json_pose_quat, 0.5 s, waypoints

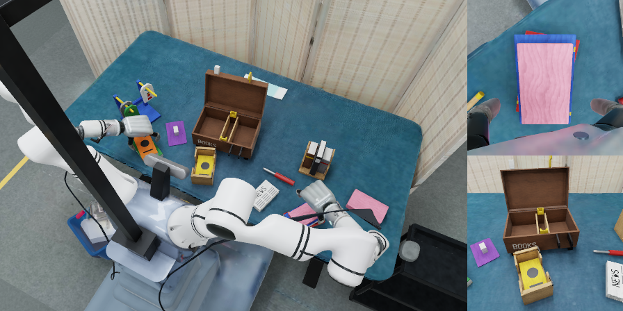R 286 -393 87, 0 0 -100, 57 82 0, 98, tips -5 68 144, -12 155 151, -15 87 76, -34 78 72, -51 80 66. L 288 277 48, -11 -14 -98, 78 -63 0, 84, tips 6 73 141, 18 147 151, 21 87 84, 37 78 73, 54 80 67. Camera -237 -341 1155, 48 22 -85, 42 -91 1
{"right": {"position": [0.286, -0.393, 0.087], "rotation": [0.000, -0.300, -0.954, 0.002], "gripper": 0.098, "thumb": [-0.005, 0.068, 0.144], "index": [-0.012, 0.155, 0.151], "middle": [-0.015, 0.087, 0.076], "ring": [-0.034, 0.078, 0.072], "little": [-0.051, 0.080, 0.066]}, "left": {"position": [0.288, 0.277, 0.048], "rotation": [0.038, 0.899, 0.429, -0.079], "gripper": 0.084, "thumb": [0.006, 0.073, 0.141], "index": [0.018, 0.147, 0.151], "middle": [0.021, 0.087, 0.084], "ring": [0.037, 0.078, 0.073], "little": [0.054, 0.080, 0.067]}}

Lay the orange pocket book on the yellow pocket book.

{"right": {"rotation": [0.000, -0.300, -0.954, 0.003], "gripper": 0.104, "ring": [-0.034, 0.079, 0.072]}, "left": {"position": [0.287, 0.276, 0.037], "rotation": [0.035, 0.896, 0.436, -0.078], "gripper": 0.047, "thumb": [0.005, 0.079, 0.137], "index": [0.019, 0.139, 0.151]}}
